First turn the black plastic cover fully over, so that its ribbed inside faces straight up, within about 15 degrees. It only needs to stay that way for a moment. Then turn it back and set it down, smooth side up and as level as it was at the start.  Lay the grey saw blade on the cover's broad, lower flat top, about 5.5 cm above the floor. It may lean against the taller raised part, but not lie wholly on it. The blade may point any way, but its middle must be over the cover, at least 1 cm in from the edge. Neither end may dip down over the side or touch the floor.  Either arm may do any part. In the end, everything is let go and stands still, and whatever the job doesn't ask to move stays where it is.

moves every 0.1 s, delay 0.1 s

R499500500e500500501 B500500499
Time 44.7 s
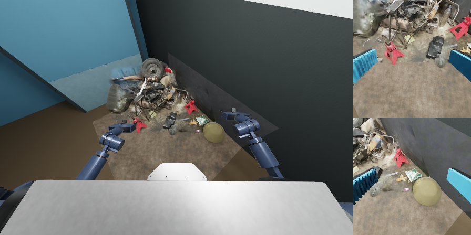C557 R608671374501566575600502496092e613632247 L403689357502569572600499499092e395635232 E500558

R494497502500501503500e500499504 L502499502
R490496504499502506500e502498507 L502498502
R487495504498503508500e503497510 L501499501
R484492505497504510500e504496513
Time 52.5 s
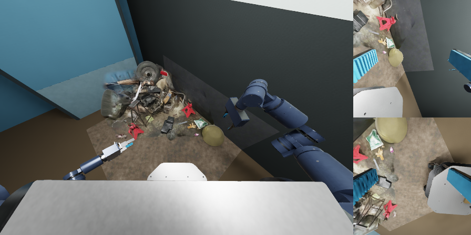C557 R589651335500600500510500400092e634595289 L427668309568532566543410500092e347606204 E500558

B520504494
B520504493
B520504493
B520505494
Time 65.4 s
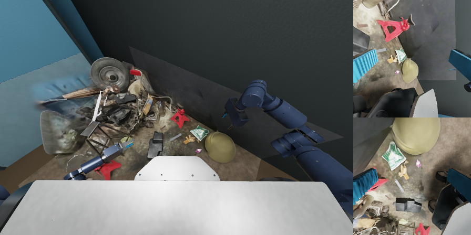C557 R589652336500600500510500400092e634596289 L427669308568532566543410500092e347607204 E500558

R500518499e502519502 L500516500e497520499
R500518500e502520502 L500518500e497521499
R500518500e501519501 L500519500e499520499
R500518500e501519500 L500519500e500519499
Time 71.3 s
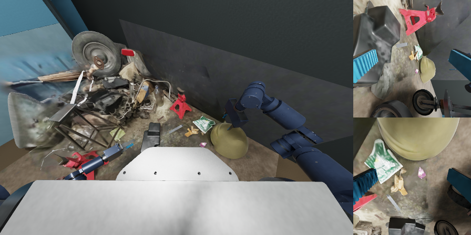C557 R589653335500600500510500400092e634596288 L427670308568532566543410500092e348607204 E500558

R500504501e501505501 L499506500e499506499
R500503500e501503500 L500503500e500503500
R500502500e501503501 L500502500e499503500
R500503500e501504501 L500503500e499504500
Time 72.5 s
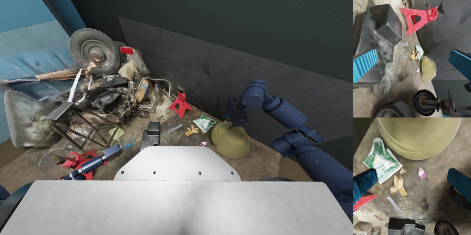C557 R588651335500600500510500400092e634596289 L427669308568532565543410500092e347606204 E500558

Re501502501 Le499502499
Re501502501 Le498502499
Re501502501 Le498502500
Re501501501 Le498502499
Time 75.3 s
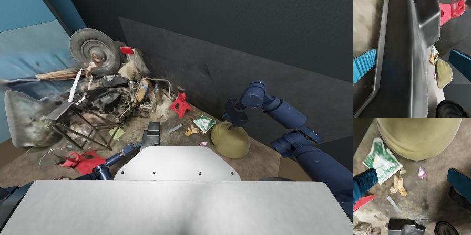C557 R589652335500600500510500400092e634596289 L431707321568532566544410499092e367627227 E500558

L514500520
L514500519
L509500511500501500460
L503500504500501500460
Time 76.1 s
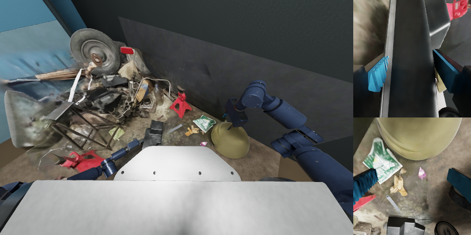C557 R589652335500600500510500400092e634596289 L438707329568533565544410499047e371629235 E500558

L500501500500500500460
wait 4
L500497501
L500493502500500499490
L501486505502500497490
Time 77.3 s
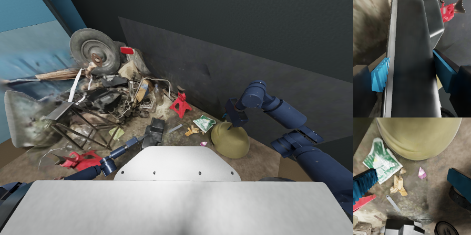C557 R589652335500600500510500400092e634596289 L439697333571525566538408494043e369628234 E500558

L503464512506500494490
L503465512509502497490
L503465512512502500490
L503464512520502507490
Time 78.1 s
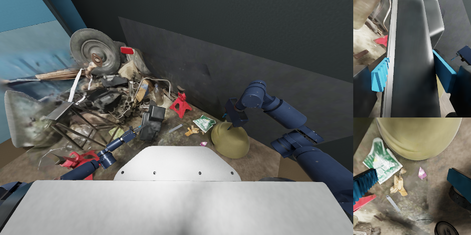C557 R589652335500600500510500400092e634596289 L441668342574502567547426451043e368628234 E500558

L502476508534499524490
L502485505533498525490
L501491503532498526490
L501496502532498527490
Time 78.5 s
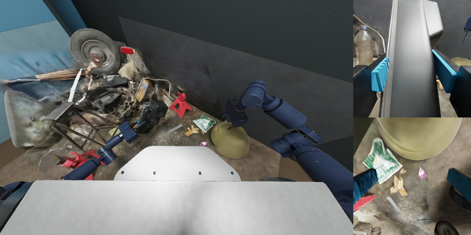C557 R589652335500600500510500400092e634596289 L442658346574494567565482426043e374630233 E500558

L500499501531497528490
L500499500531497527490
L500500500531497527490
L501500500531497527490
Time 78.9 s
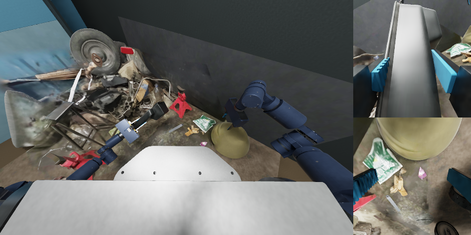C557 R589652335500600500510500400092e634596289 L442657346575493566561545435043e379631232 E500558

L501500500531497528490
L500499500531497528490
L500500500530497527490
L500500500527497524490
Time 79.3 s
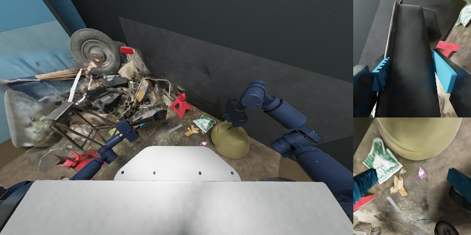C557 R589652335500600500510500400092e634596289 L442657346575494566528593477043e385633231 E500558

L501500500524498521490
L501500500516499514490
L500499500510499508490
L500500500505499504490
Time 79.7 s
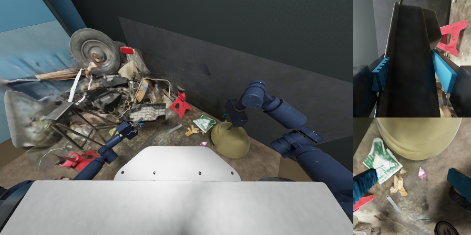C557 R589652335500600500510500400092e634596289 L442657346575494566502600507043e388633231 E500558

hold
hold
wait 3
L500500499496500497490
L499500498493501494490
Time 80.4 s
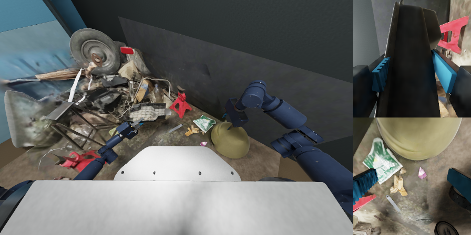C557 R589652335500600500510500400092e634596289 L442656347574493567501600509043e389633231 E500558

L498501496486501488490
L498501495479501482490
L498501493475501477490
L497500492472501474490
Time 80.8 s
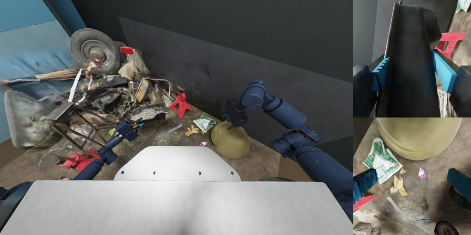C557 R589652335500600500510500400092e634596289 L442656345574493567524596484043e386633229 E500558

L497503491470501473490
L497506491469501473490
L496512490469500474490
L495516489468499476490
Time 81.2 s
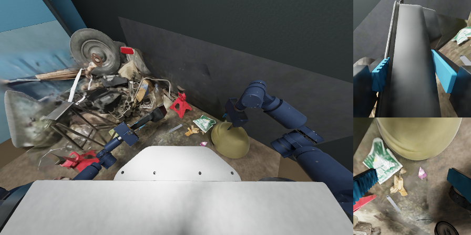C557 R589652335500600500510500400092e634596289 L441657342572494569554567449043e382632225 E500558

L495522489467499476490
L494527489466498477490
L495528489466496477490
L495528489466495477490
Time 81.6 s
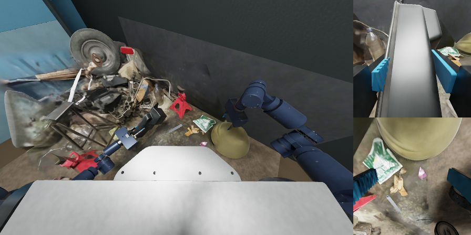C557 R589652335500600500510500400092e634596289 L438667337570505572572504430043e375629221 E500558

L495528492466494476490
L495528494467494476490
L496528495468492476490
L496528496467491477490
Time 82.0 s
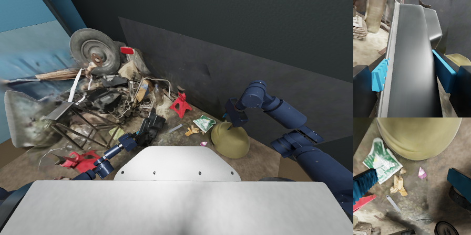C557 R589652335500600500510500400092e634596289 L437678333567516572569452446043e370627220 E500558

L497528496470492480490
L496528496474492483490
L497522497482493489490
L498518498488496495490
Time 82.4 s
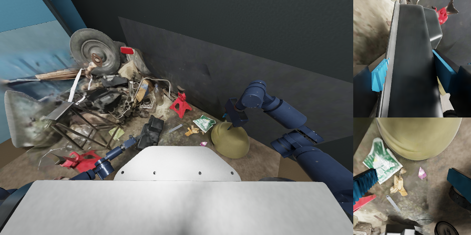C557 R589652335500600500510500400092e634596289 L435691331564529571551415488043e366626223 E500558

L499512499493498498490
L499507500
L499508500
L500510500
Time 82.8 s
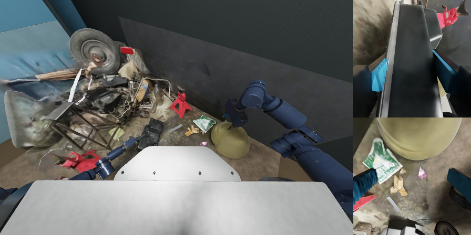C557 R589652335500600500510500400092e634596289 L435695331563533570549413497043e366626224 E500558

L500509500
L500509500
L500508501500500500540
L500507501500500500540
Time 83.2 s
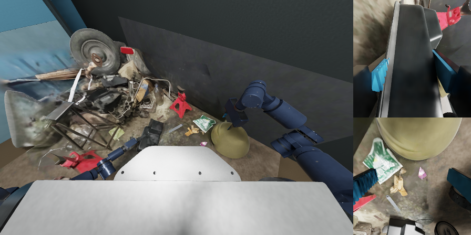C557 R589652335500600500510500400092e634596289 L434699331563533570549413497043e368627226 E500558

L500509500500500500540
L501512499500500500520
L501512500
L500511501
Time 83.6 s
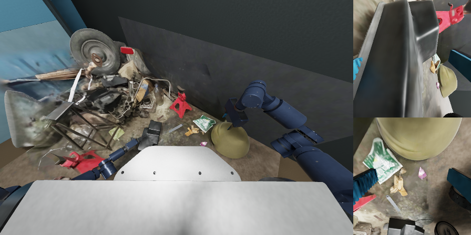C557 R589652335500600500510500400092e634596289 L434703331563533570549413497091e370629228 E500558

L500510501
L500508501
L500504500
hold
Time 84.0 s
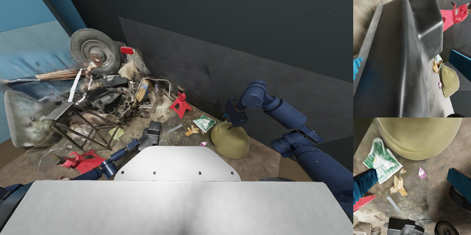C557 R589652335500600500510500400092e634596289 L434707331563533570549413497092e372630230 E500558

hold
hold
L493501492
L485501484
L482502480
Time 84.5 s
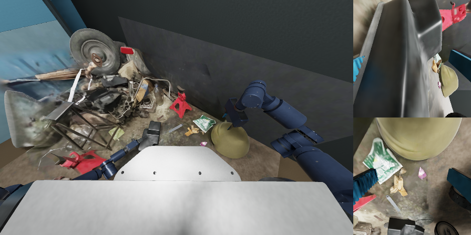C557 R589652335500600500510500400092e634596289 L433707329563532570548413497092e371629229 E500558

L481501480
L481501480
L481501480
L484488479
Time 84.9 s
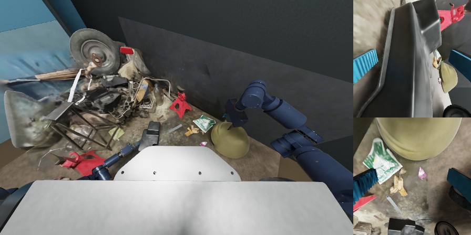C557 R589652335500600500510500400092e634596289 L425707321563533570548413497092e366626223 E500558

L486475479
L490465479
L493457481
L496451482
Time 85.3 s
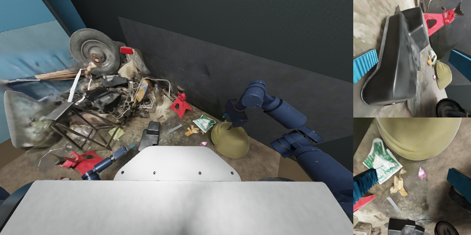C557 R589652335500600500510500400092e634596289 L420694313563532571548413496092e358618211 E500558

L499446483
L500444483
L500444483
L500444483
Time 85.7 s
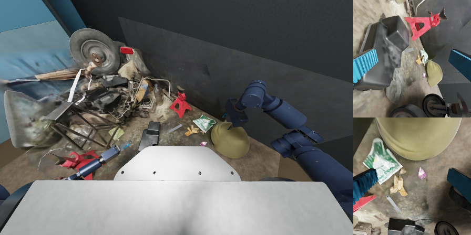C557 R589652335500600500510500400092e634596289 L420670307563532571548413496092e350605198 E500558

L500444483
L500444483
L500444484
L501469490
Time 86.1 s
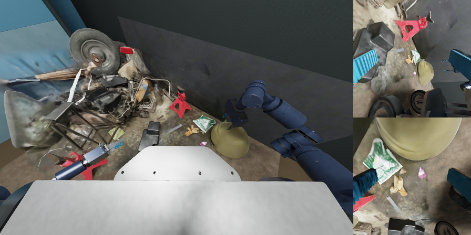C557 R589652335500600500510500400092e634596289 L420647301563532571548413496092e345591190 E500558

L501495496
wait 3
B500504506
B500509511
B499514516
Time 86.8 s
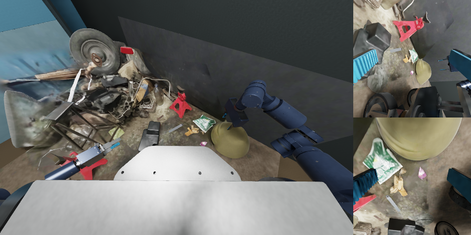C557 R589652335500600500510500400092e633596289 L420639299563532570549413497092e343584187 E500558

B499518517
B498520521
B498521521
B498521522
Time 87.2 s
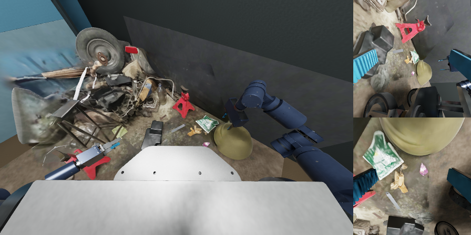C557 R589652335500600500510500400092e634596289 L420639299563532570549413497092e343584187 E500558

B498521522
B499521522
B499521522
B499520522
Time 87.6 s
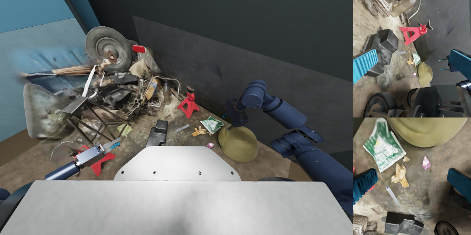C557 R589652335500600500510500400092e634596289 L420639299563532570549413497092e343584187 E500558

B499520521
B498520521
B498521521
B498521522
